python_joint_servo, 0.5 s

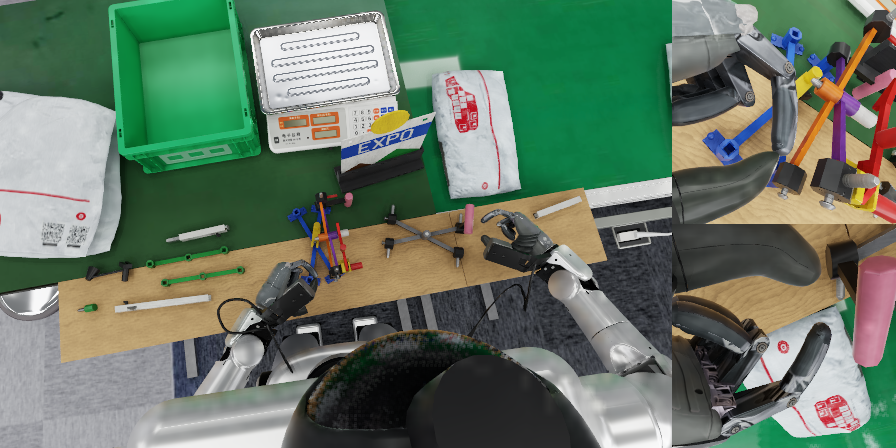R joints 6 -44 19 -79 15 -5 -27, 305 -351 89, 15 67 -73, 98 -20 2, 28, tips 67 137 106, 67 145 132, 26 100 80, 23 99 84, 8 124 87. L joints 8 5 -33 -85 -26 3 -12, 240 37 112, 9 -90 -44, -100 -10 -1, 0, tips 34 -140 91, 21 -127 140, -11 -109 87, -17 -111 85, -26 -133 88. Camera 155 10 1008, 22 -3 -98, -13 -99 0
right.servo_j([0.113, -0.768, 0.335, -1.386, 0.268, -0.080, -0.477])
right.gripper.move(0.028)
right.move_thumb(0.067, 0.137, 0.106)
right.move_index(0.067, 0.145, 0.132)
right.move_middle(0.026, 0.100, 0.080)
right.move_ring(0.023, 0.099, 0.084)
right.move_little(0.008, 0.124, 0.087)
left.servo_j([0.148, 0.091, -0.568, -1.491, -0.446, 0.045, -0.204])
left.gripper.move(0.000)
left.move_thumb(0.034, -0.140, 0.091)
left.move_index(0.021, -0.127, 0.140)
left.move_middle(-0.011, -0.109, 0.087)
left.move_ring(-0.017, -0.111, 0.085)
left.move_little(-0.026, -0.133, 0.088)

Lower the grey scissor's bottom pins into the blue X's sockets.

right.servo_j([0.061, -0.690, 0.346, -1.301, 0.253, -0.083, -0.481])
right.gripper.move(0.026)
right.move_thumb(0.067, 0.138, 0.106)
right.move_index(0.067, 0.144, 0.132)
left.move_thumb(0.034, -0.140, 0.092)
left.move_index(0.021, -0.126, 0.139)
